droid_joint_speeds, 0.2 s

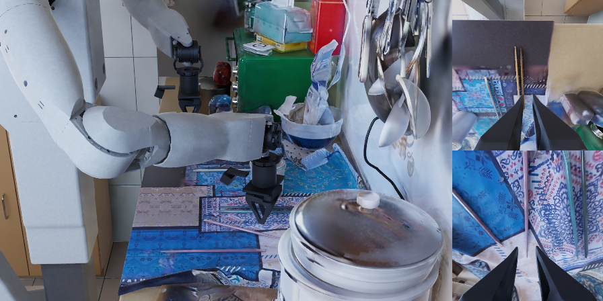R joints -42 -47 70 92 38 19 73, 530 -212 55, 1 0 -100, 46 89 1, 31. L joints 41 73 -79 -123 -48 -32 63, 350 274 113, 1 0 -100, 1 100 0, 15. Camera 399 -1477 809, 3 91 -42, 100 -3 0

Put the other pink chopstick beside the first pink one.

[0.10, 0.09, 0.06, -0.16, 0.13, 0.01, -0.17, 0.65, 0.00, 0.00, 0.00, 0.00, 0.00, 0.00, 0.00, 0.83]
